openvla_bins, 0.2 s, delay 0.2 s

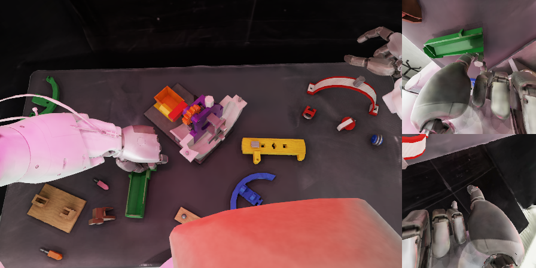R 391 -208 715, -52 -22 83, -64 74 -20, 52, tips -53 -64 201, -50 -127 201, -25 -78 96, -5 -81 91, 14 -87 81. L -133 81 761, 1 37 93, 88 -44 17, 16, tips -43 82 193, -44 108 194, -26 76 99, -5 79 94, 13 84 84. Camera 803, 0 -37 -93

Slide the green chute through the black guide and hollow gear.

128 128 128 128 128 128 148 128 128 128 128 128 128 128 128 128 128 128 128 128 128 128 119 94 131 130 122 105 0 128 128 128 128 128 128 128 128 128 128 128 128 128 128 128
